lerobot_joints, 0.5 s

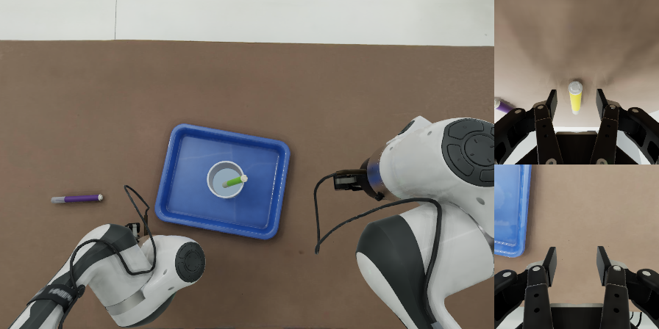R joints 26 -4 -6 -113 -1 108 18, 502 -219 227, 0 0 -100, 6 -100 0, 46. L joints -1 -3 -36 -145 33 113 31, 348 320 20, -4 64 -76, -100 -6 0, 54. Camera 444 12 865, 15 -2 -99, 0 -100 2
{"right_j1.pos": 25.7, "right_j2.pos": -4.4, "right_j3.pos": -5.7, "right_j4.pos": -112.6, "right_j5.pos": -1.4, "right_j6.pos": 108.4, "right_j7.pos": 18.0, "right_grip.pos": 52, "left_j1.pos": -1.1, "left_j2.pos": -2.9, "left_j3.pos": -36.5, "left_j4.pos": -144.8, "left_j5.pos": 32.7, "left_j6.pos": 113.1, "left_j7.pos": 31.1, "left_grip.pos": 62}

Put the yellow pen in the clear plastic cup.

{"right_j1.pos": 25.7, "right_j2.pos": -4.4, "right_j3.pos": -5.7, "right_j4.pos": -112.6, "right_j5.pos": -1.4, "right_j6.pos": 108.4, "right_j7.pos": 18.0, "right_grip.pos": 52, "left_j1.pos": -0.8, "left_j2.pos": -5.1, "left_j3.pos": -36.4, "left_j4.pos": -144.1, "left_j5.pos": 30.7, "left_j6.pos": 111.8, "left_j7.pos": 33.9, "left_grip.pos": 0}
